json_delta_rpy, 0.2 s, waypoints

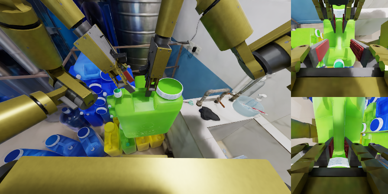R 353 -10 1135, -2 16 -99, 99 14 0, 22. L 342 58 1182, 7 -46 -88, -99 -14 0, 53. Base. Camera 62 2 1428, 66 -1 -75, 1 -100 2

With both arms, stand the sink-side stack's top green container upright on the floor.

{"right": {"position": {"x": 0.0, "y": 0.2, "z": -0.5}, "rotation": {"roll": -0.1, "pitch": -0.1, "yaw": 0.0}, "grip": 0.00}, "left": {"position": {"x": -1.0, "y": 0.9, "z": 1.9}, "rotation": {"roll": -0.1, "pitch": -0.1, "yaw": -0.2}, "grip": 0.65}, "base": {"forward": -0.2, "left": -0.1, "turn_left": 0.0}}
